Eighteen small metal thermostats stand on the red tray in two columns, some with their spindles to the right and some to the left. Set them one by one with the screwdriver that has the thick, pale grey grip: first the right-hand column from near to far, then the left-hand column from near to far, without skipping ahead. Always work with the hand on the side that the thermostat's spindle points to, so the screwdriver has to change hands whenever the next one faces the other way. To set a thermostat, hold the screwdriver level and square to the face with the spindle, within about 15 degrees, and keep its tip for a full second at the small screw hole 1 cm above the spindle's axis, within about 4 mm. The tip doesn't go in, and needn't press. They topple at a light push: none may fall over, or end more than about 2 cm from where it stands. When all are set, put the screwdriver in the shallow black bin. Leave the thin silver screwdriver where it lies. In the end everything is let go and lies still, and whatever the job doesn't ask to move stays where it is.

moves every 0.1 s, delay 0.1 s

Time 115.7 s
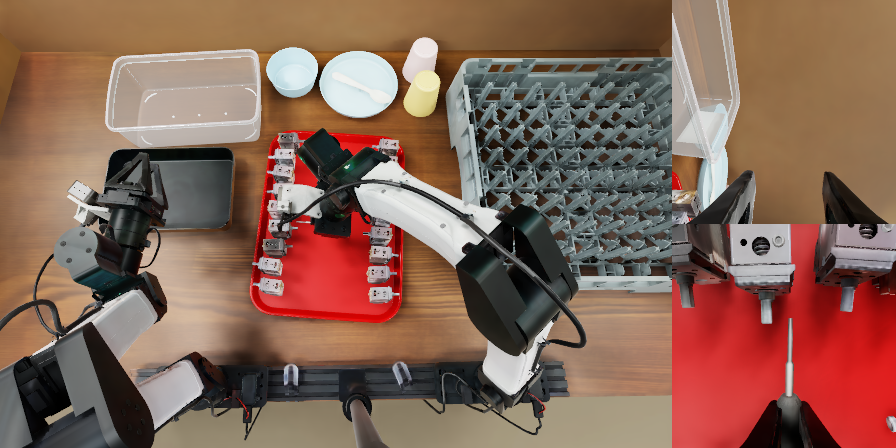C572 R494679310469595500505502600010 L424643325509501600498400501034

R501493511501504501490
R499496513500505501490
R497500512500505500490
R496505509498505499490
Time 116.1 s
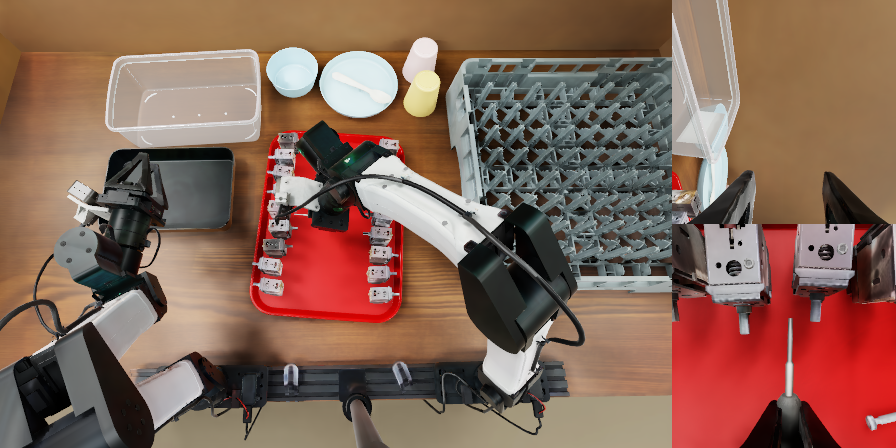C572 R491677313467594503508500600010 L424643325509501600498400501034

R496507506498503499490
R496505504
R499503502
hold
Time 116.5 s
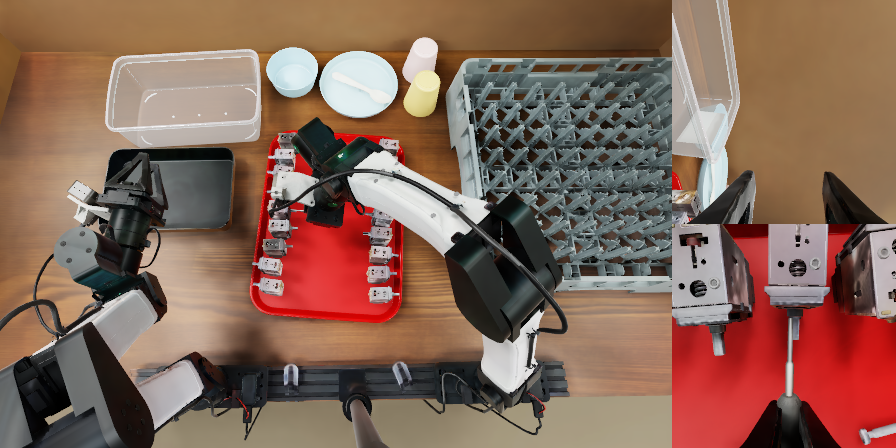C572 R490679315468595502511501599010 L424643325509501600498400501034

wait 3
R500500500
R499500500
R498501500500501500490
R498501500
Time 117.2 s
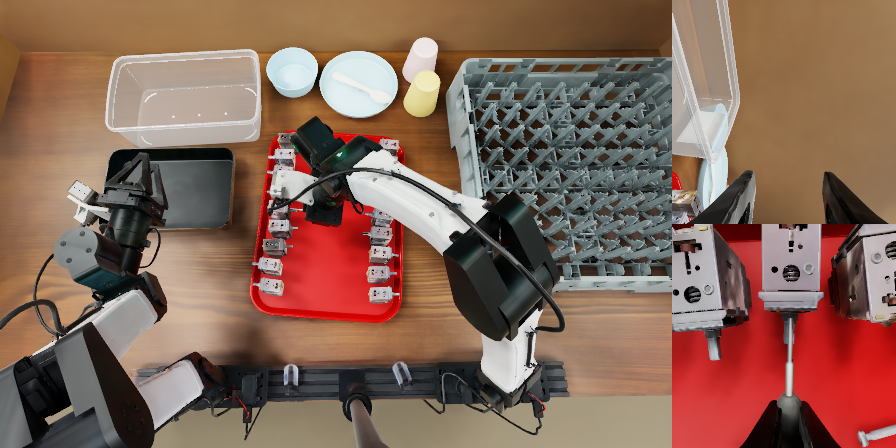C572 R490679316468595503512501599010 L424643325509501600498400501034

R498501499
hold
hold
hold
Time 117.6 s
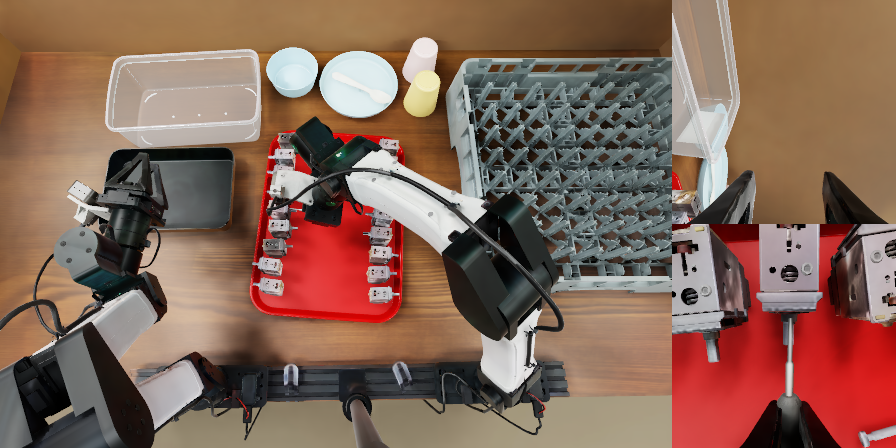C572 R489680315468595502512502599010 L424643325509501600498400501034

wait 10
R502497500
R504495500
R512482499501501501490 L502500500
R521469498500503502490 L504501499
R521461497498518513490 L515501497500503500500
R519457501497533525490 L525503494500505500500
R516463497490543533490 L543504490500510500500
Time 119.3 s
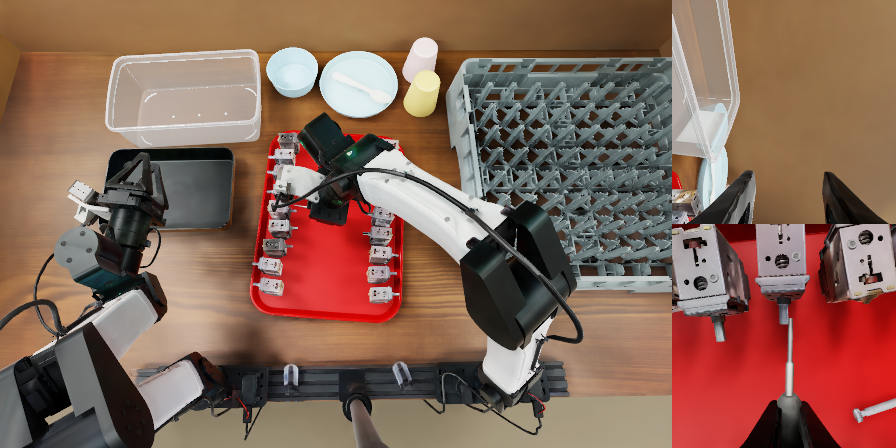C572 R493671318458590511526500597010 L426643325511501599498400501034

R514472490481545536490 L555507486499514500500
R511479487474542539490 L562506484500518500500
R509481487470539542490 L564508483499521500500
R508481487468534543490 L566510482499524500500
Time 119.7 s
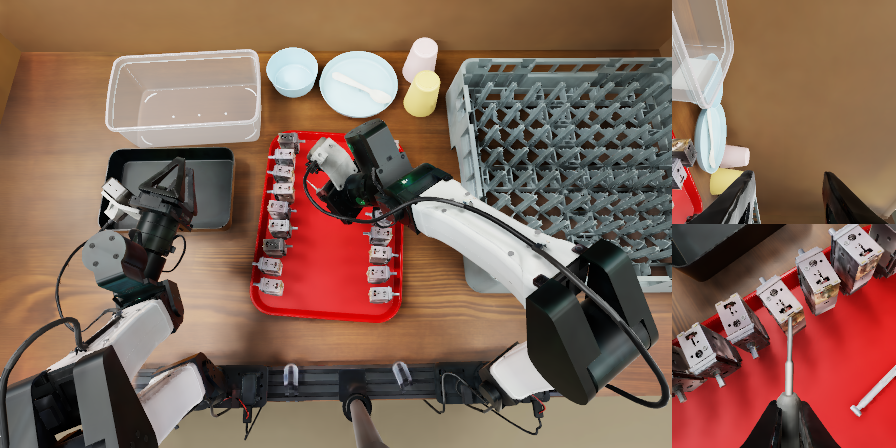C572 R495663320433569528559527576010 L444644322529501596498400501034

R508481486466529543490 L567508480499526500500
R508482486464523543490 L568508479500527500500
R508483487463518542490 L568509478500527500500
R510485488462512541490 L568512478498526500500
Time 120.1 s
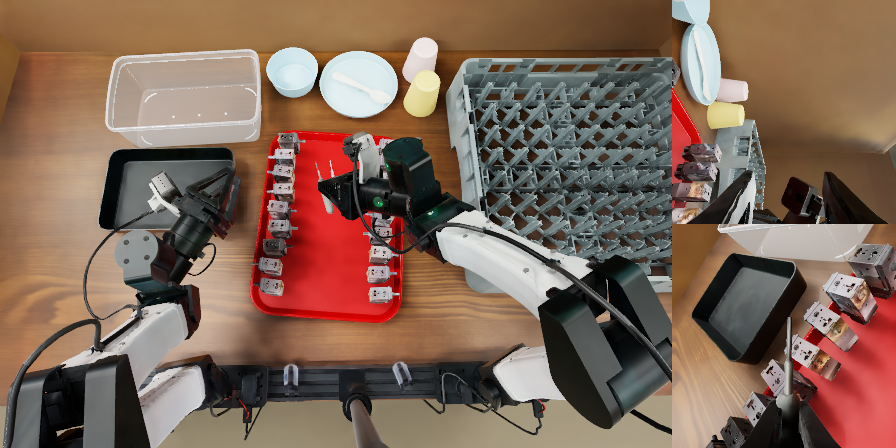C572 R495656321416539537553570548010 L466643318555498584499400499034

R510486489462508539490 L566515478497525501500
R512494492461502535490 L561511480498521501500
R513502494460498531490 L556508483499518501500
R514506496465496524490 L544503488501512500500
